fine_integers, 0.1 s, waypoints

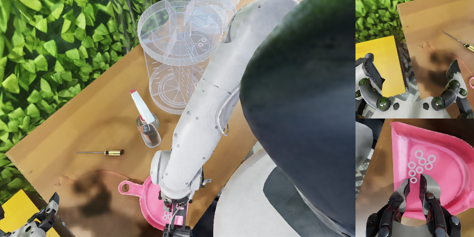R 204 104 14, -12 18 -98, 82 58 0, 17. L 456 352 143, 77 -21 -60, -25 -97 1, 121. Camera 163 141 719, 28 -33 -90, -76 -65 0
20444,10414,1368,-13580,-26199,-1512,1740,45575,35158,14253,26824,-3335,13416,12060

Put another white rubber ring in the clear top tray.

20444,10414,1168,-13583,-26224,-1456,476,45575,35158,14252,26824,-3335,13416,12060
